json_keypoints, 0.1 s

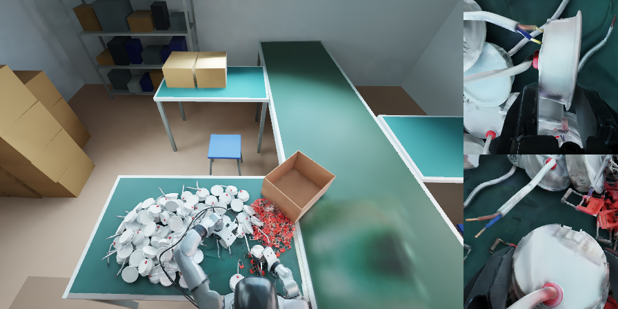R 244 -46 40, 67 58 -47, 65 -76 -2, 62. L 295 133 77, -7 -10 -99, -76 65 -1, 24. Camera -41 54 1085, 65 4 -76, 4 -100 -1
{"right": {"points": [164.4, -115.2, 95.9, 217.7, -14.2, 40.6, 271.1, -77.0, 39.0]}, "left": {"points": [303.0, 144.6, 196.0, 277.9, 147.4, 76.6, 311.5, 118.9, 77.0]}}

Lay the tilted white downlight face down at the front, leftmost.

{"right": {"points": [154.1, -124.1, 97.0, 211.4, -27.6, 42.0, 257.0, -80.8, 40.8]}, "left": {"points": [279.6, 166.0, 191.0, 269.9, 144.6, 72.3, 292.9, 124.7, 78.1]}}
